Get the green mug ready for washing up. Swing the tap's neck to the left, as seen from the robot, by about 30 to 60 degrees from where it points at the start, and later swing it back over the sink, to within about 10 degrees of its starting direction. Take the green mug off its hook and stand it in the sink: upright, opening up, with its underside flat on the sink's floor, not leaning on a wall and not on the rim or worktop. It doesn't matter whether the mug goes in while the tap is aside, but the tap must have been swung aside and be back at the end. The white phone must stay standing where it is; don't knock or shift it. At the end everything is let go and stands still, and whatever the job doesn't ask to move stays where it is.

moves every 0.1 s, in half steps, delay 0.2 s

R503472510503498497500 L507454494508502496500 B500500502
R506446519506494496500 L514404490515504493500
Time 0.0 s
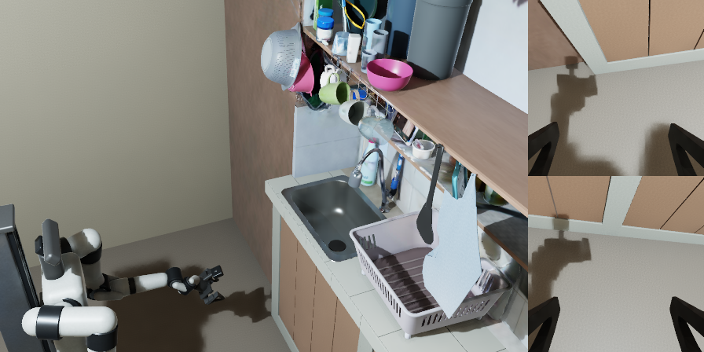C534 R505935549573567515537480409089e392879518 L460932680566565538532521408089e353879631

R507428526508492495500 L519376490521504491500
R506430524508492495500 L514380497522502491500
R506432524508492495500 L510386495522504493500e499502497
R506432524508492495500 L513380494522504493500e505500498
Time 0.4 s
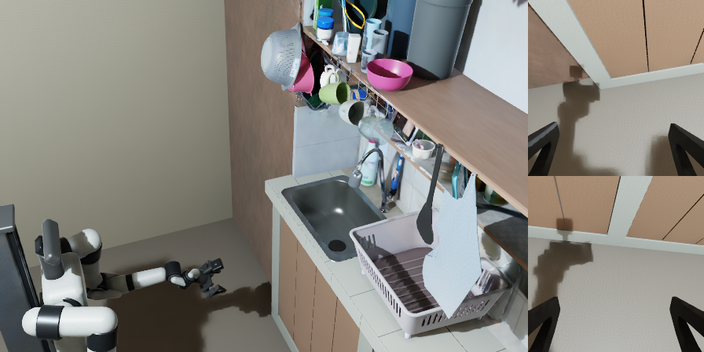C534 R506924553574564520539483410089e392879516 L463915677570558540531527409089e351879632

R508432520507492494500 L517380489521504491500
R509428521507492494500 L518384487518504492500
R512424519507492494500 L518376492521504491500
R513422522509492493500 L516370497523502489500
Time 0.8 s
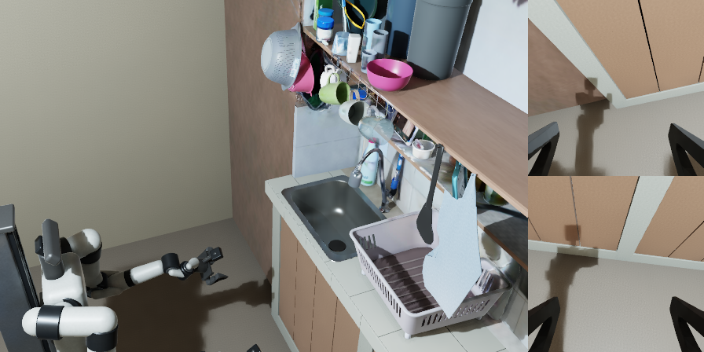C534 R506912558575560528544486411089e393879515 L466893674574549545529537412089e351878633

R511422521509492493500 L515374493522502491500e525480520
R509426521508492495500 L515374495522502491500e528478521
R509424521507494494500 L516374491521506491500
R511422521507494492500 L518372487521506491500
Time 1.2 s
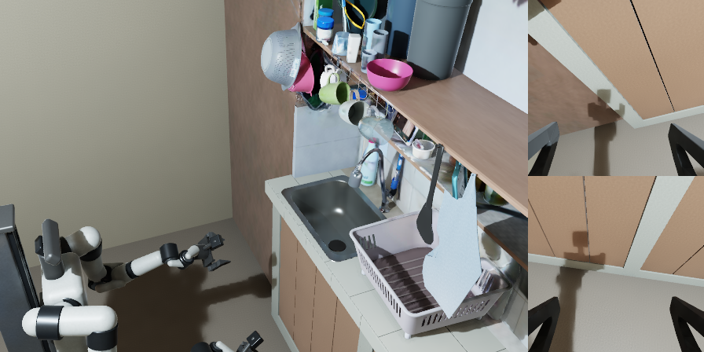C534 R508898563576555535548489413089e395877514 L469870673578538550529548417089e355874638

R508422524509492493500 L515372493522504491500
R507422522509492493500 L517372489521504489500
R504422523509492493500 L514372490521504489500
R504422523509492493500 L515374489521504491500
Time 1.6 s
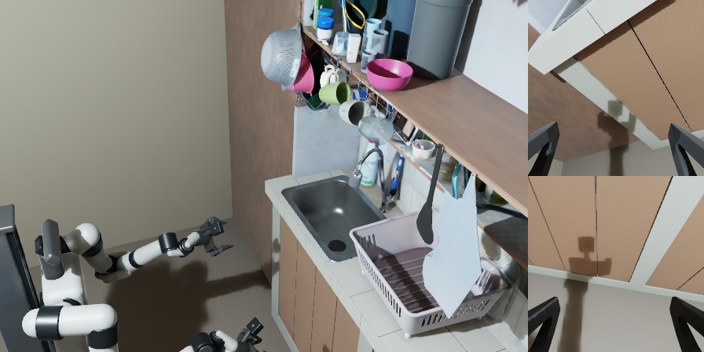C534 R509885567576550541552491415089e398875514 L473847670582527551529557423089e361867644

R502422522509492493500 L514370490521504491500
R500420522509492493500 L513370488521504491500
R500420522509492493500 L512372485522504491500
R498418523509492493500 L511374483522504491500
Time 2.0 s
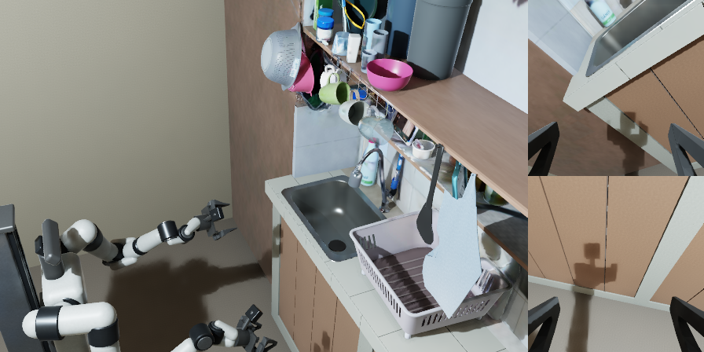C534 R509871571576545547556493417089e402873515 L476823667585515550530565430089e368856650

R496418522509492493500 L508376479521504491500
R496418522509492493500 L505378476521504489500
R494420521509492493500 L504378467523504489500
R492420521509492493500 L501380464523504489500
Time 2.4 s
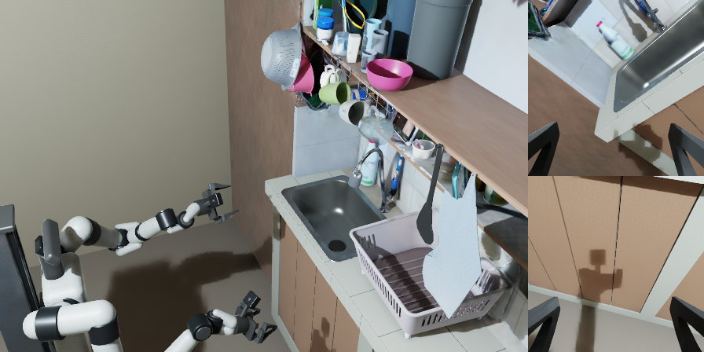C534 R509857575575539553560495420089e405871516 L479799663588503548531572438089e373843655

R489420519509492493500 L495380456523504489500
R489420519509492493500 L492380452521504489500
R487420519511490493500 L491388445521504491500
R484420520511490493500 L486390441521504489500
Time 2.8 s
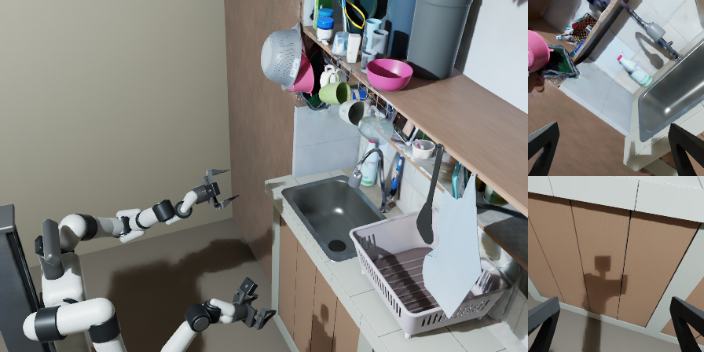C534 R507843579574533559563496423089e409868518 L479777655589491544534579448089e377829657

R483420517509492493500 L482394434523504489500
R480418518509492493500 L479398430521504489500
R479418516509492493500 L475402424521504491500
R477420515509492493500e526472505 L472406421521504491500
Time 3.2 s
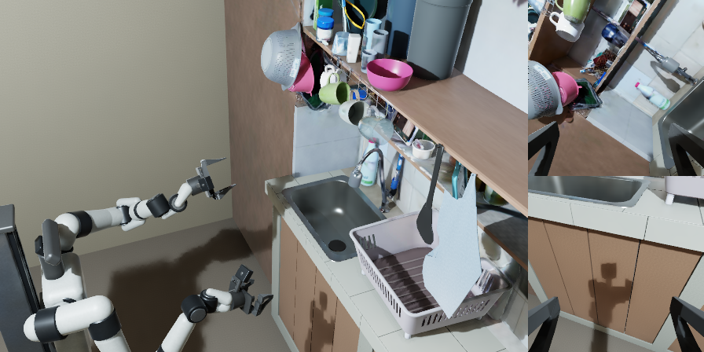C534 R504829582572526564567498426089e413865520 L477758642590479539537583459089e380815657

R477422517509490493500e525470503 L470412414521504489500
R481422510507494492500 L467414411519504488500
R479422509507494494500 L469418407519504490500
R475420514508492495500 L467414406519506490500
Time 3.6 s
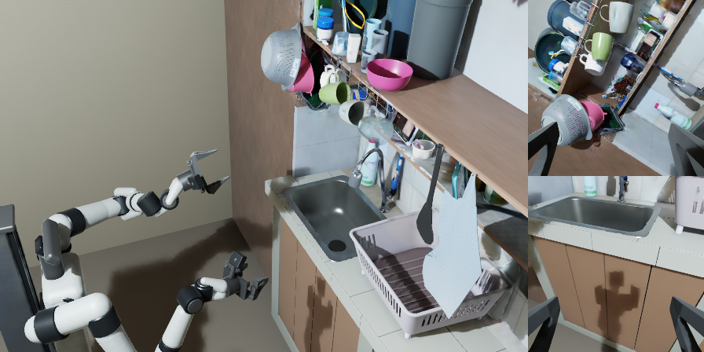C534 R500815585569519570572499430089e417860522 L473741627589469533541586470089e381801654

R475418516509492493500 L467414406519506490500
R477420515510492491500e522466508 L467416405519506490500
R475422514509492493500e522464504 L466418402519506488500
R479420509509494493500 L464416401519506488500
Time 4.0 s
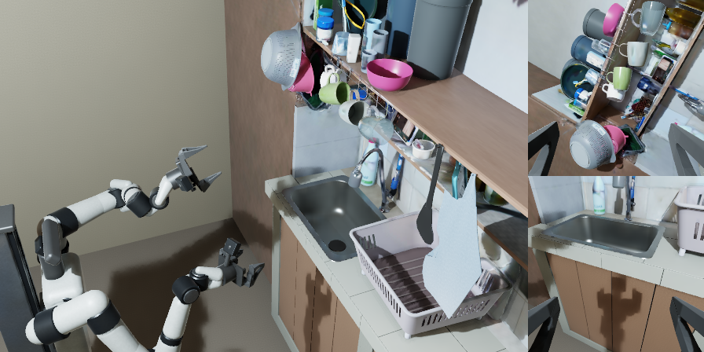C534 R496801588566514574575500434089e422855525 L468726610589461525544587480089e382788648

R493450502506498496500 L477448436512504492500
R497482501 L486476469506504496500
L498500495e496494499
hold
